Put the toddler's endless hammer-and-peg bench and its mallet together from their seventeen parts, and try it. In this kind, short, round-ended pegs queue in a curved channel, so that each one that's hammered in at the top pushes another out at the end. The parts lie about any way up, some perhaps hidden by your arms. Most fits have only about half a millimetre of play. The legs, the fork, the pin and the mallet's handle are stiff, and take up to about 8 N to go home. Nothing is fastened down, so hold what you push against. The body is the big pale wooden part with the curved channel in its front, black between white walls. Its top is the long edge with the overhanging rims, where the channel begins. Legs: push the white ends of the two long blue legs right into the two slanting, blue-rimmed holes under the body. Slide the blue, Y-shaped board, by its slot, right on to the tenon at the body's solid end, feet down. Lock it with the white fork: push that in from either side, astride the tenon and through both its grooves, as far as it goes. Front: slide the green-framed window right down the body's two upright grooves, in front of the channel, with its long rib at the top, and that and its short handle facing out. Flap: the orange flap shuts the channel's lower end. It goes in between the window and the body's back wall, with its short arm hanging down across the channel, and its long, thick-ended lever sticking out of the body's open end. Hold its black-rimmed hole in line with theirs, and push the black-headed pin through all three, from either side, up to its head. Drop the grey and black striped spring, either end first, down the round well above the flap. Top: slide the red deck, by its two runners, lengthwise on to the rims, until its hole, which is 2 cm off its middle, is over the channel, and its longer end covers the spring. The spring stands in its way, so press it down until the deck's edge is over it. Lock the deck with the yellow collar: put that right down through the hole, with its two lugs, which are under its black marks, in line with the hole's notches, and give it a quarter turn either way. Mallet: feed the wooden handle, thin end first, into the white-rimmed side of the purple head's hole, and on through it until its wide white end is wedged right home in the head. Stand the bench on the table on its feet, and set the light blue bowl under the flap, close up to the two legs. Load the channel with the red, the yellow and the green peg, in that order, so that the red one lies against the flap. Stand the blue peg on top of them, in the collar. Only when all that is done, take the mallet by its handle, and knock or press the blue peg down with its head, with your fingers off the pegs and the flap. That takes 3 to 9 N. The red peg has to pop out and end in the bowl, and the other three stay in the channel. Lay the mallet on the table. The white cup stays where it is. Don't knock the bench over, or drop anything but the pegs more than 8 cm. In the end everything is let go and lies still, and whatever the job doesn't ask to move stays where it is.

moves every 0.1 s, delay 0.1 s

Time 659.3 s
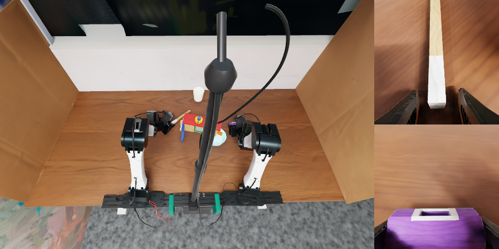C557 R579748406486550585599500517064 L482750408563555555566499425032

L500498501
L501498501500500500468
L501498500500500500468
L501499500500500500489
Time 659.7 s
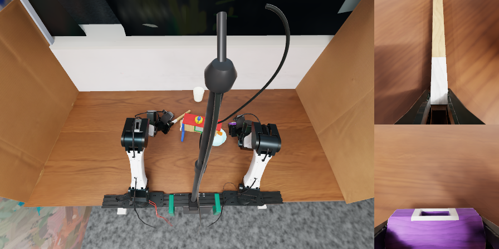C557 R579748406486550585599500517064 L482749409563555555566499425012

L500499500500500500489
L500499500500500500489
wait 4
R501487500500500499490 L500486500
R501474500501499497490 L499474500
R509457510506499490490 L501457504500498500490
R516444521513498482490 L503443511502497500490
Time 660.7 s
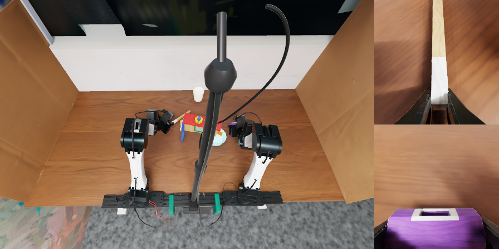C557 R579744404485552584598499517064 L482747407562559551567494426012

R525436534519498473490 L508424520504496501490
R530429545523498467490 L510413522505496501490
R528424547526497466490 L512407518505496501490
R525421545527496466490 L511406513505495501490
